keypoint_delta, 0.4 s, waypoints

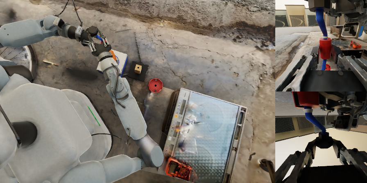R -209 666 356, -42 0 91, -91 0 -42, 40. L -175 756 332, 94 -2 -35, -35 1 -94, 28. Camera 1253, 0 99 11, 100 0 0

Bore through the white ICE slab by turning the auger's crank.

R500504500466500484538501518 L455505484510502526491503473
